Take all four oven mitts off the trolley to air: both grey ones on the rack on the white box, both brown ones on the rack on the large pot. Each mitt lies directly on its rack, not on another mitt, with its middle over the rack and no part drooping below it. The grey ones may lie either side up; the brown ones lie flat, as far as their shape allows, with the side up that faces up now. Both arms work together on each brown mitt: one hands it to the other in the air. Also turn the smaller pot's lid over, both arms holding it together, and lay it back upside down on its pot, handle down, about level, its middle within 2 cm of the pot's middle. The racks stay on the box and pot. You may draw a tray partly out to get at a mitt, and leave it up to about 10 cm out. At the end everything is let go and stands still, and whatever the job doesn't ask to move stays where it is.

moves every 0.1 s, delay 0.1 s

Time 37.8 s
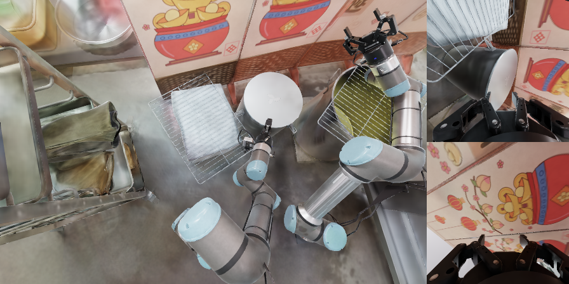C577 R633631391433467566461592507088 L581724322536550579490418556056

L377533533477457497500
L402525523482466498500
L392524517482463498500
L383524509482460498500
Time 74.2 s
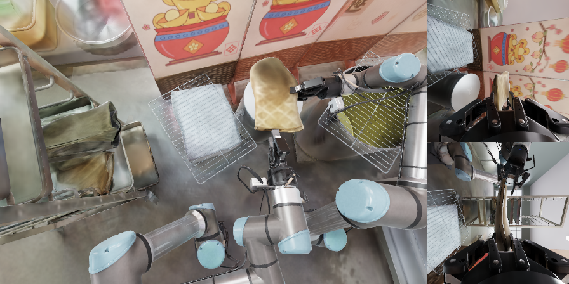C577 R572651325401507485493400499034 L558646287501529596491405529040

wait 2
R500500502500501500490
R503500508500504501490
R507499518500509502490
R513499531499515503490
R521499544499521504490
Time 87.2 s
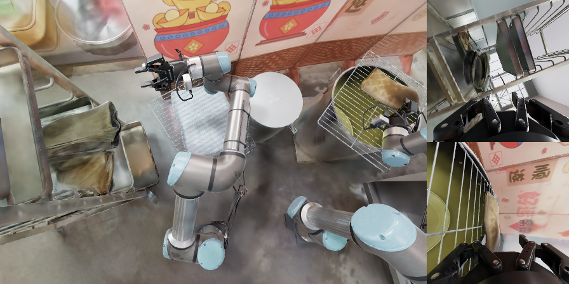C577 R719689337549527583514404524085 L439657334405497469491407536055

L447562473497480495500
L464543480498487496500
L479527488499492498500
L489515494499496499500
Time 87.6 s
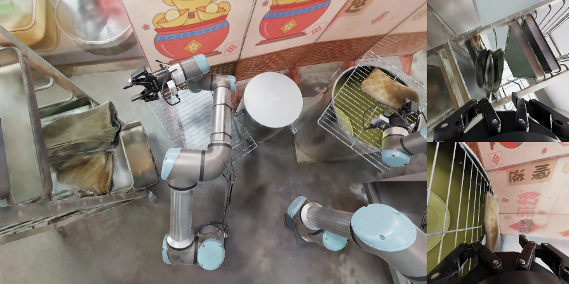C577 R719689337549527583514404524085 L428670329411499455483408536055

L494508497
L497504499
L498503500
L499502500
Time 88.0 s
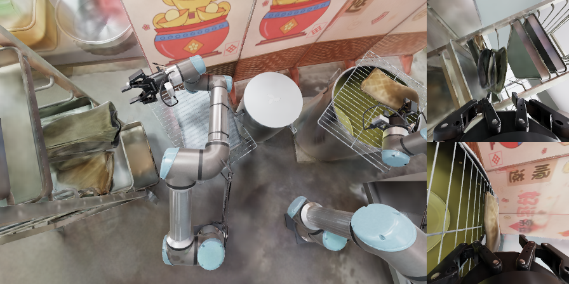C577 R719689337549527583514404524085 L426672328412500453481409536055

hold
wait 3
L480499492
L443499474
L425498464
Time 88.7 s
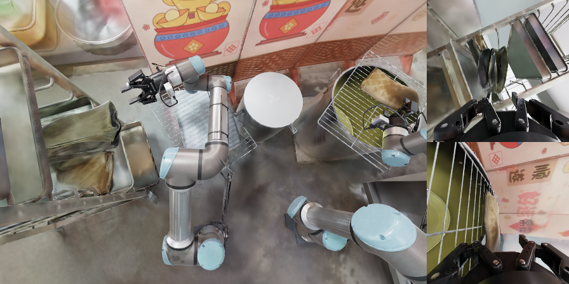C577 R719689337549527583514404524085 L424673327412499453481409536055

L434496466
L453497475
L473497484
L487497492
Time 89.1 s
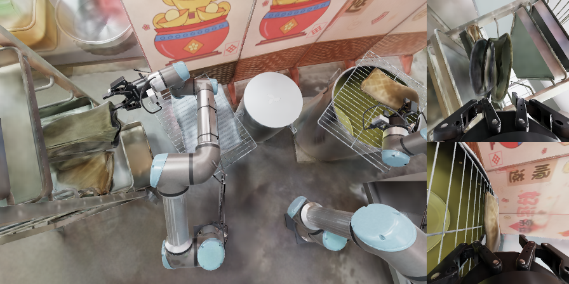C577 R719689337549527583514404524085 L409673320412499453481409537055

L494497495
L497497497
L499498499
hold
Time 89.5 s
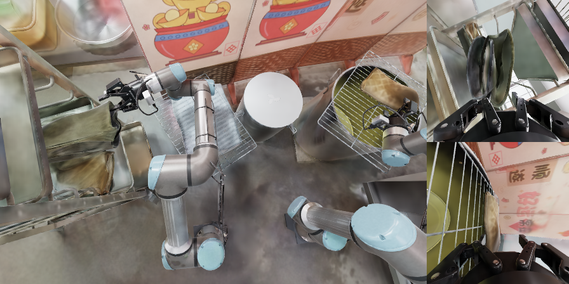C577 R719689337549527583514404524085 L406673319412499453481409536055

hold
hold
hold
L501500500501500500460
L501500500501500500460
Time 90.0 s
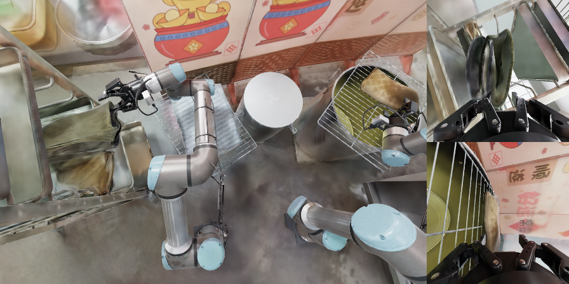C577 R719689337549527583514404524085 L406672318412500453481409536055

L501500500500500500460
hold
L500501500500500500460
L500501500500500500473
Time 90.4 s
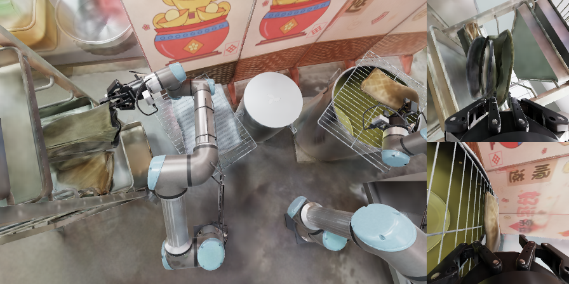C577 R719689337549527583514404524085 L407672318412500453481408536021

L500501500500500500485
L500501500500500500485
L500501500500500500488
L500501500500500500489
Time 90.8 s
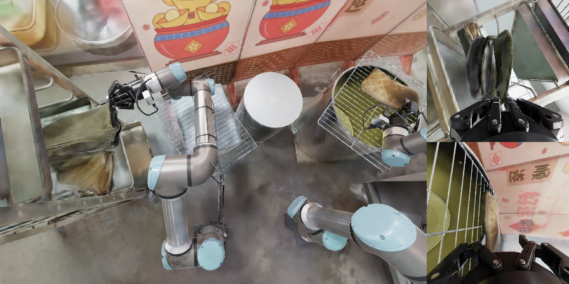C577 R719689337549527583514404524085 L407672318412500453481408536011

L500500500500500500489
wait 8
L500487501
L500463501
L500451500
L500455499
L500466499
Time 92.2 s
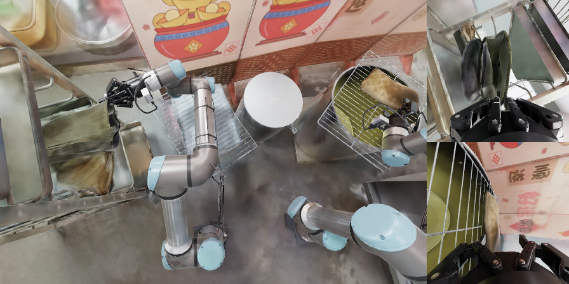C577 R719689337549527583514404524085 L407667319412500453481409536010

L500479499
L500488499
L500493499
L500496499
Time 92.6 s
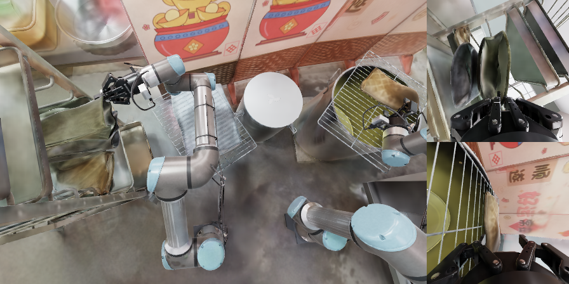C577 R719689337549527583514404524085 L407661319412500453481409536010

L500497499
hold
hold
hold
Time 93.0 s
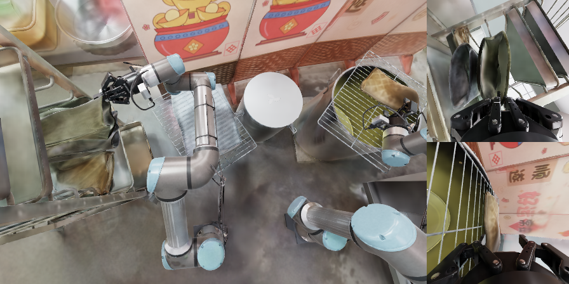C577 R719689337549527583514404524085 L407660319412500453481408536010

hold
L515498504500502500490
L554491510500506500490
L605481513500512500490
L598483511500511500490
L632477505500515500490
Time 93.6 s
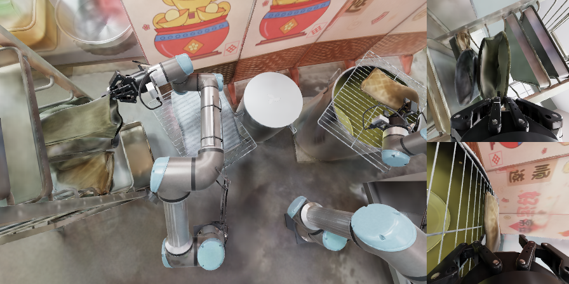C577 R719689337549527583514404524085 L417657320410500457483408536010

L602482501500512500490
L622479492500515500490
L625480483500515500490
L599484484499512500490
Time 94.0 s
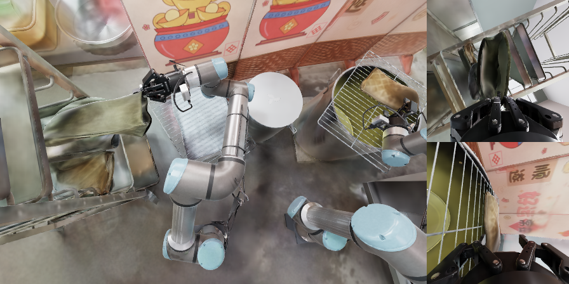C577 R719689337549527583514404524085 L449652321405500469487408538010

L582488483499510500490
L552493487499507500490
L531496492500504500490
L517498495
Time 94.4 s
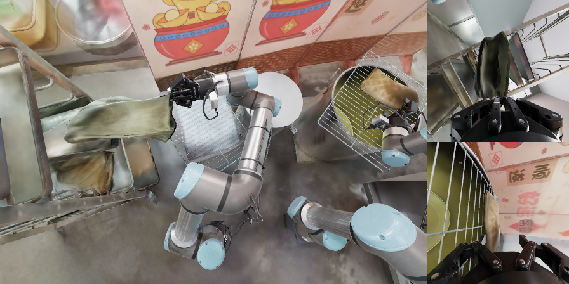C577 R719689337549527583514404524085 L467649317403500476490409539010

L508500498
L504500499
hold
hold
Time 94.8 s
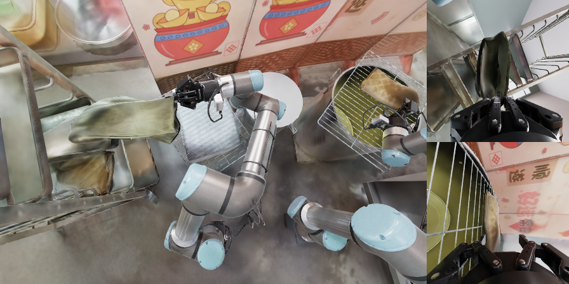C577 R719689337549527583514404524085 L470648316403500477491408539010

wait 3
L501501501498501500490
L505503505494503500490
L511507510487507500490
L520511516478512501490
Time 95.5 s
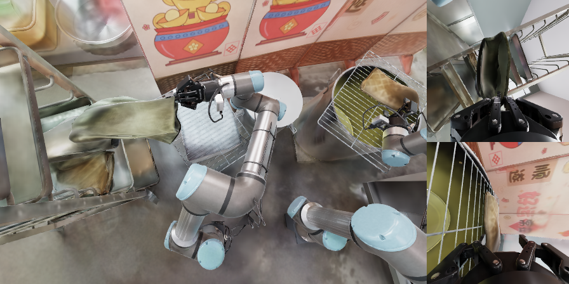C577 R719689337549527583514404524085 L470649317402500478491409541010

L529517522469517502490
L539524526460521504490
L548532529451524506490
L557540530444527509490
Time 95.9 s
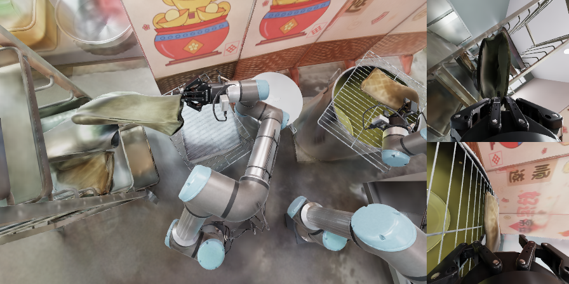C577 R719689337549527583514404524085 L476652321401495491499421561010

L565549529437529512490
L572559525432531516490
L576568518428532521490
L578577510426533525490
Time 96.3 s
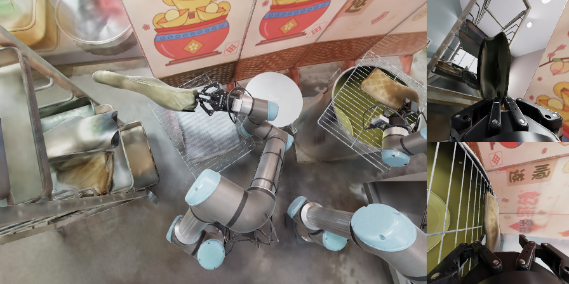C577 R719689337549527583514404524085 L491663328403488520523461589010

L578585500425533530490
L575592490425533534490
L570596479427532538490
L562599470430532540490
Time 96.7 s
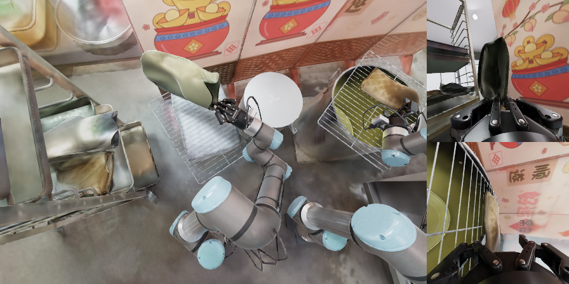C577 R719689337549527583514404524085 L510683329416490553549526583010

L553598461434531542490
L542595455439530543490
L532590451444528542490
L522583450450526540490
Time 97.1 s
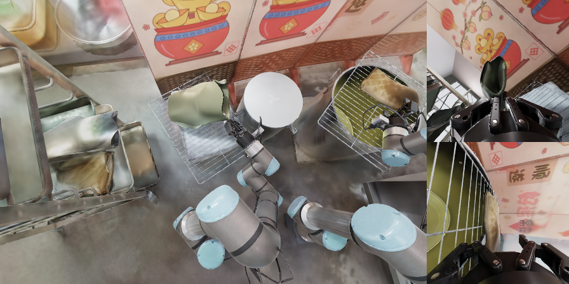C577 R719689337549527583514404524085 L524706321435501576547579540010

L514573452457524536490
L507561456464521532490
L503549463472517526491
L500535472480512519491
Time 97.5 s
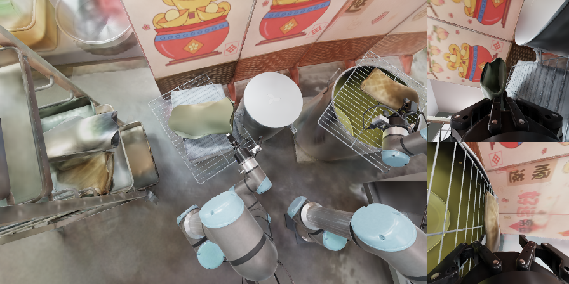C577 R719689337549527583514404524085 L528725309451515586520598495009

L500522482487508512491
L500513490493505507491
L500507495496502504491
L500503498
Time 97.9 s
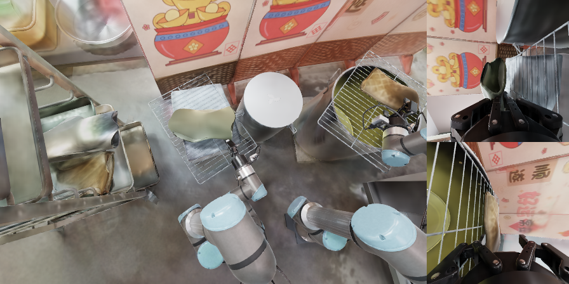C577 R719689337549527583514404524085 L528730304455519587510598484009

L500502499
hold
hold
hold
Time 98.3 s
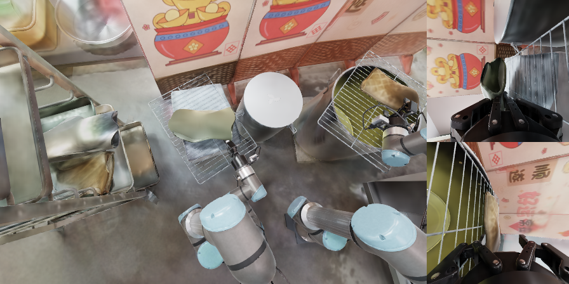C577 R719689337549527583514404524085 L528731304454519587508598483009

hold
hold
L500500500500501499491
L500500500500502499491
L501500500500504499491
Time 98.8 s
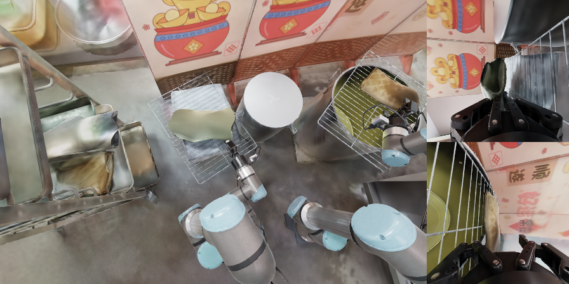C577 R719689337549527583514404524085 L528731304455519587509598483009

L501501500500506500491
L501501500500507500491
L501501500500508500491
L501501500500509500491
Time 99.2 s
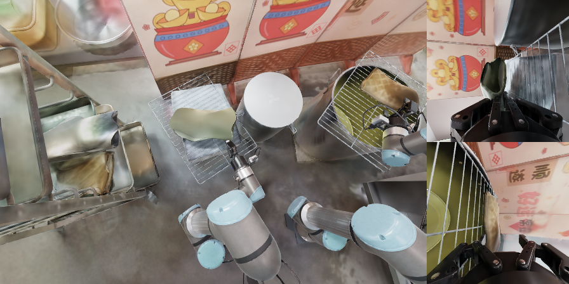C577 R719689337549527583514404524085 L528731304459520589509598482009

L501501500500510500491
L501501500499510500491
L501501500499510500491
L501501500499510501491
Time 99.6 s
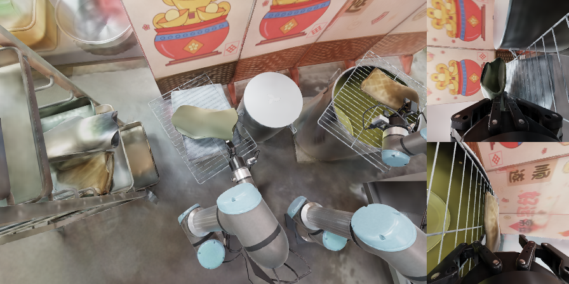C577 R719689337549527583514404524085 L529731304467520592507598481009

L502501500499510501491
L502501500500511501491
L502501500500512500491
L503501500500514500491
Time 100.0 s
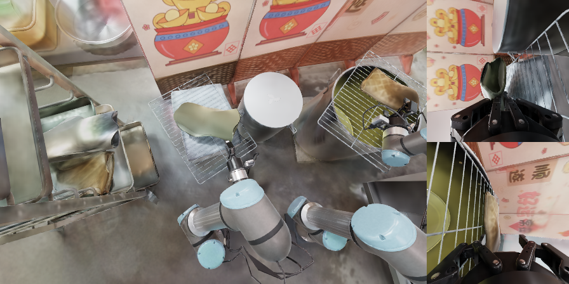C577 R719689337549527583514404524085 L529731304474520594505598480009

L503502500499516500491
L504502500499518500491
L504502500499519500491
L504503499499519500491
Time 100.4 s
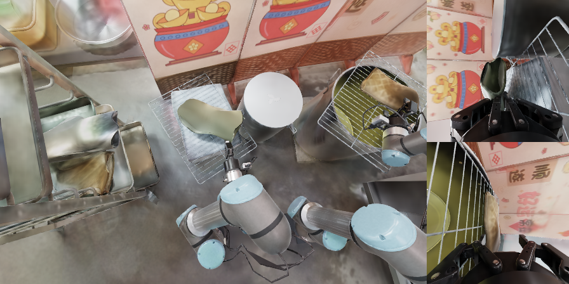C577 R719689337549527583514404524085 L530731304487521597503598480009

L504503499499520500491
L504503499499520500491
L504503499499520500491
L504503499500520500491
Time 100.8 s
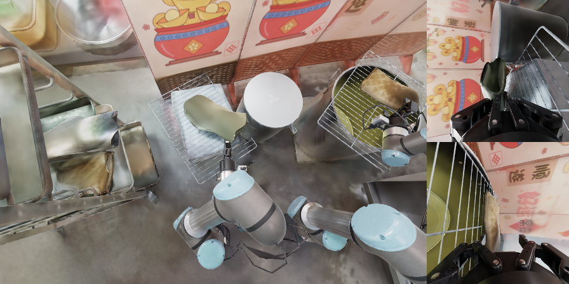C577 R719689337549527583514404524085 L531732304503521598500598479010

L504504499500519500490
L503506499500516500491
L503508499499513500490
L502512500499508500490
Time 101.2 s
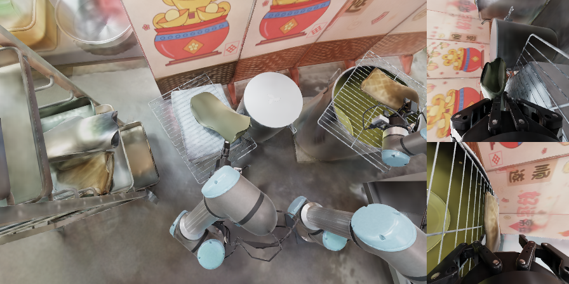C577 R719689337549527583514404524085 L532733304518521596496598479010

L501514500499505500491
L500516500
L500517501
L500518501
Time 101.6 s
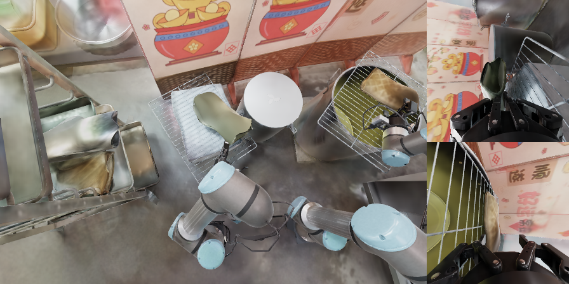C577 R719689337549527583514404524085 L532735304524521595495598479010

L500518501
L500515501
L500513501
L500509501499499500514
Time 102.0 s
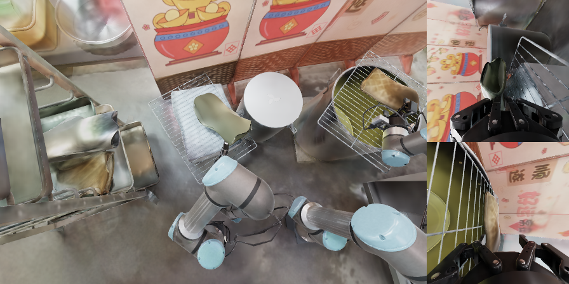C577 R719689337549527583514404524085 L532739304524521595495598480010

L500507502498499500500
L500506502496499501513
L501506503494500501513
L501506504493500501513
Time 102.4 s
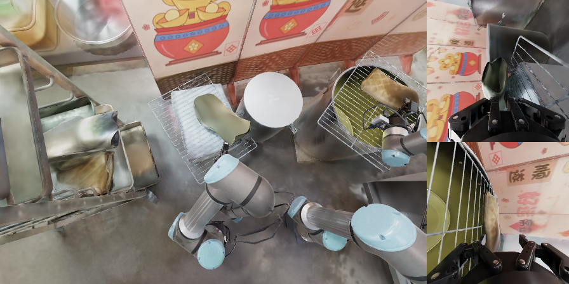C577 R719689337549527583514404524085 L532741304524523594494597478024

L501506504492500501507
L501507504491500502514
L501508504490499502514
L501510505489499502512
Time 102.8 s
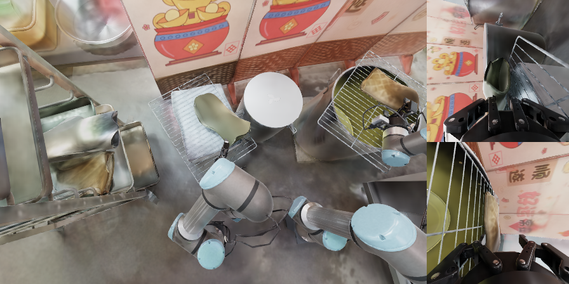C577 R719689337549527583514404524085 L533742305524529593493596472030

L500511505488499502511
L500511504488500502509
L500511502488500502508
L499509497491500502505
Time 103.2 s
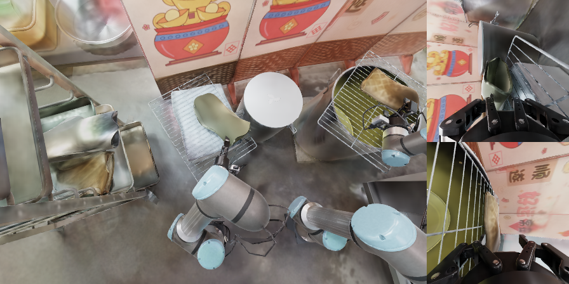C577 R719689337549527583514404524085 L533744305523536590491593465041

L498507492493499501500
L496505487495499501500
L495503484497499500500
L495502482
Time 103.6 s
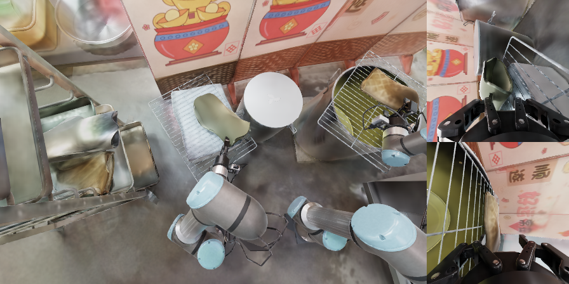C577 R719689337549527583514404524085 L533745304522542588490591459045

L495502481
L495501481
L495500481
L496497483499502500506
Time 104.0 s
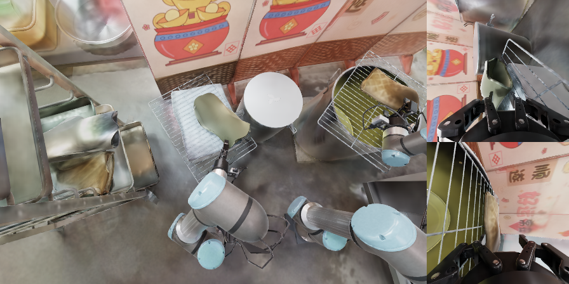C577 R719689337549527583514404524085 L531745300522542588490591459045

L497494486499503500506
L498489489499505500513
L498486491499506500513
L498484492499507500514
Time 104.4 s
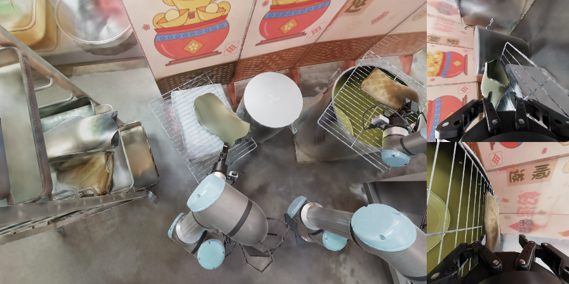C577 R719689337549527583514404524085 L531743296525542587488591459051

L498483493499507500513
L498482493499507500514
L499482494499507500513
L499482494499508500515
